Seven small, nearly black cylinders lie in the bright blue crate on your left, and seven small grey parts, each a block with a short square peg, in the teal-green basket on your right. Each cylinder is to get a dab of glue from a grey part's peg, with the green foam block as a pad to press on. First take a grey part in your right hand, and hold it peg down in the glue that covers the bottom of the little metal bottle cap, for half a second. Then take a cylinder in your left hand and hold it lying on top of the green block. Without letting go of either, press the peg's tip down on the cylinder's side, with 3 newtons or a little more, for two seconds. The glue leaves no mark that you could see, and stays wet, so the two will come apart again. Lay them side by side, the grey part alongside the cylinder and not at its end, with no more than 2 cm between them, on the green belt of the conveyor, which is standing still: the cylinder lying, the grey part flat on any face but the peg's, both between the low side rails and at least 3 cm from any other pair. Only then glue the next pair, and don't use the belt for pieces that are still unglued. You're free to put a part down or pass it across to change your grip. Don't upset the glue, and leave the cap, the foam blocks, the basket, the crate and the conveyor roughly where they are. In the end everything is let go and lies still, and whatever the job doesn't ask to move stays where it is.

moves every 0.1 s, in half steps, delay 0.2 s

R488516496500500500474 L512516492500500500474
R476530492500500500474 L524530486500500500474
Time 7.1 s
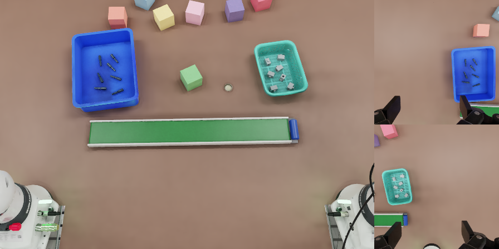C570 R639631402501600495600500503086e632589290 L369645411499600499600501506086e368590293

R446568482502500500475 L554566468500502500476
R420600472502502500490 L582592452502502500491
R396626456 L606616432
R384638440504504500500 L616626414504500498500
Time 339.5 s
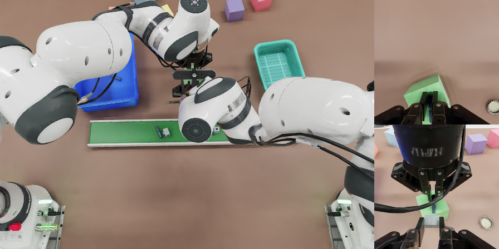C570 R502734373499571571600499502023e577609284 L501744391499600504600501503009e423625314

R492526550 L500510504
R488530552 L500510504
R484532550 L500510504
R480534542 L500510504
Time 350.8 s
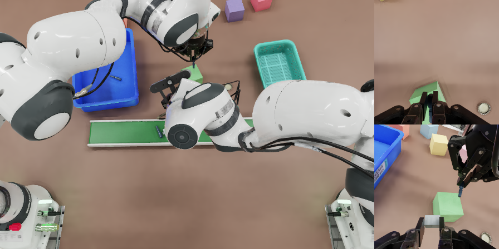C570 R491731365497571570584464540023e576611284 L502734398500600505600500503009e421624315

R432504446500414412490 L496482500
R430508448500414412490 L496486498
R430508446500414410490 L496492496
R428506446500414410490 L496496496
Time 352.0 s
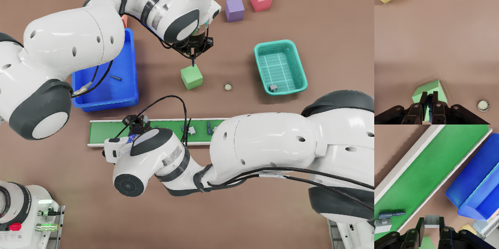C570 R458738340496571570420456541023e562628283 L501731398499600504600501502009e421623315

R442512450500436428490
R454516456502448442490
R472520468500468462490 L502504502
R486520478500480474490 L502508502
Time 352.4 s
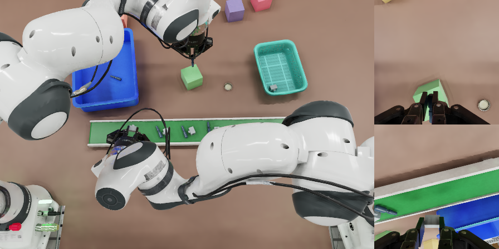C570 R449741333497571571401489507023e557637283 L501731397499600504600501503009e421623315

R494510484500490484490 L502512502
R498500486500492488490 L504514502
R498486486500494490490 L506512504
R498478486500494492490 L506510504
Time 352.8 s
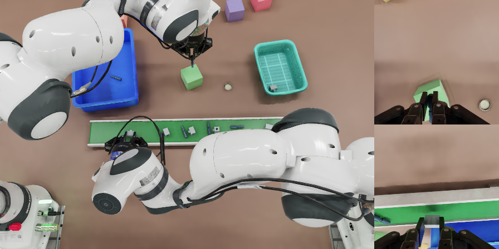C570 R448747332498571571400496501023e555643283 L501732397498600504600501503009e421623315

R496472486500494492490 L508508506
R498472486500494492490 L508506506
R498474484500494492490 L508506506
R500474484500494492490 L508506506
R502476486500496492490 L506506506
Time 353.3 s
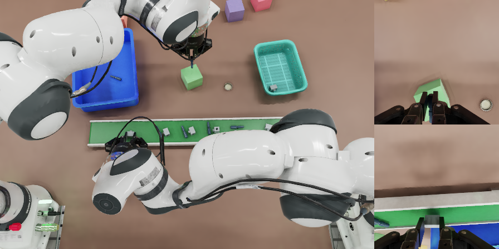C570 R447748332498571571400496501023e555644283 L500732397498600504600501502009e421623315

R504480488 L504506504
R506486492 L504506504
R508492494 L504506504
R508498498 L504506504
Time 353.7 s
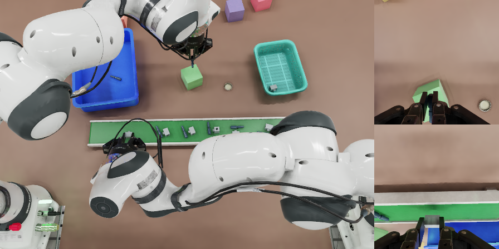C570 R446745331498570571400500498023e555643282 L501732397499600504600501502009e421623315

R508500500 L504504504
R508504500 L504502504
R506504500 L504500504
R506502502 L504498504
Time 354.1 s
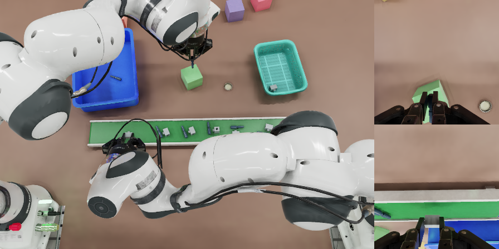C570 R447745330499571571400500499023e555643281 L501733397499600504600501502009e421624315

R504500502 L504498502
hold
hold
hold
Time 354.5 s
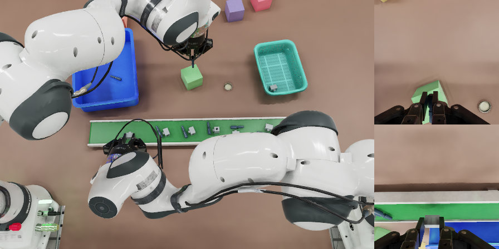C570 R447745330499571571400501499023e555643281 L501733398499600505600501502009e421624315

hold
hold
R498504500
R498502498
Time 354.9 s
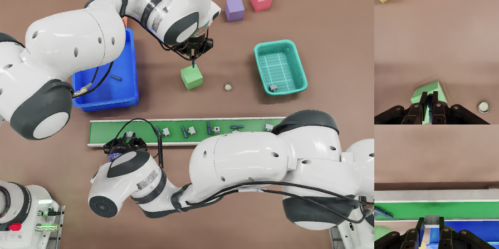C570 R448745330500571571400501499023e555642282 L502733398499600505600501502009e421624315

R496502498
R496502498
R496504500
R498506502
R498512506
R500516510
R498518510
R496520510
R490520508
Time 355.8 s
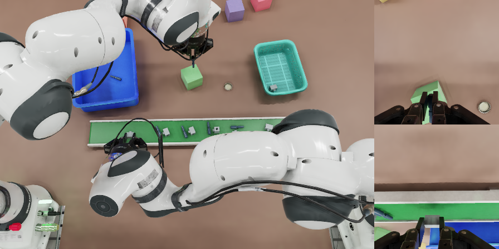C570 R448746331499571570400501499023e555642282 L502733398499600505600501502009e421624315

R486522506
R484524504
R484526504
R482524504
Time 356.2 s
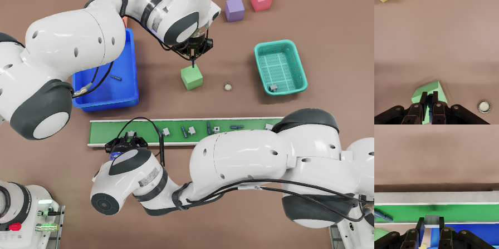C570 R448747331500572570400501499023e555642282 L501733398499600504600501502009e421624315

R482520506
R480516506504500504517
R480514506504500504517
R480512506504502504517
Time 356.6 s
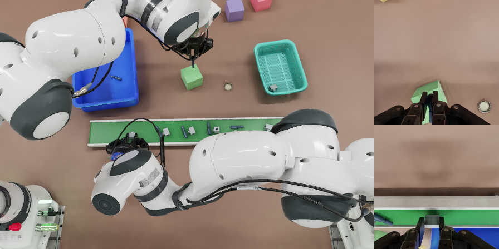C570 R449748331500572570400501498023e555643282 L501733398499600504600501502009e421624315

R482512508504502504510
R482510506
R484504506
R488498502
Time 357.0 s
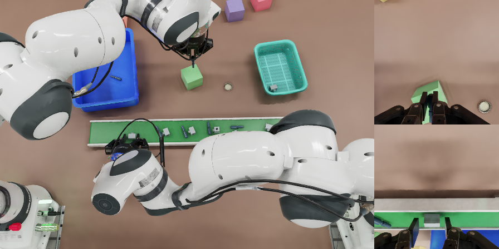C570 R448750332500572570400501499040e554645282 L501733398499600504600501502009e421624315

R492492500
R498492498
R502492500
R506494502
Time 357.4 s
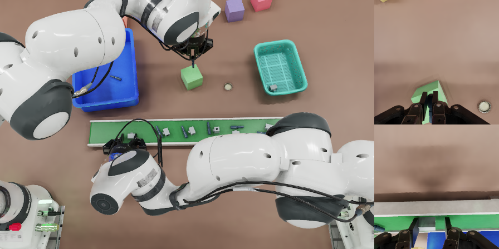C570 R446751332499571570400499499040e554647282 L501733398499600504600501502009e421624315

R506496502
R506496502
R504490502
R504486500
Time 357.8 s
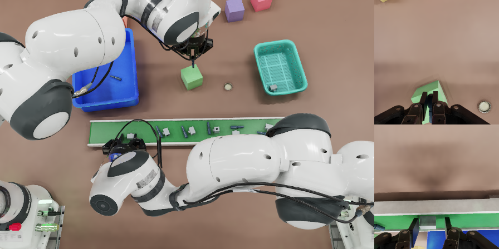C570 R446750332499571571400499499040e554647282 L501733398499600504600501502009e421624315

R502468500
R502452500
R514430504498504504500
R526416506494508508500
R564422516486522520500
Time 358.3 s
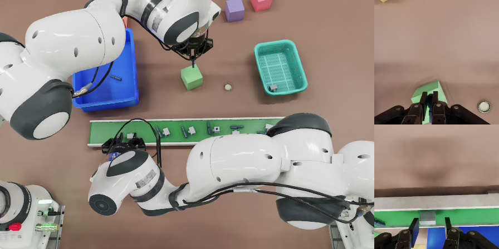C570 R445748332499570571400499500040e554646282 L501733398499600504600501502009e421624315

R600436524478536530500
R640462535468552544493
R668482539462562554493
R690492541460574560493
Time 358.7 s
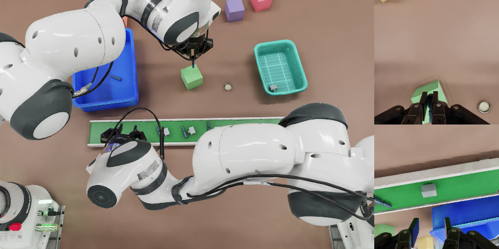C570 R449737337499572570402486512040e558636284 L501733398499600504600501502009e421624315

R706496539460582562500
R712494537460590562500
R714492533458594562500
R712488533458598560500
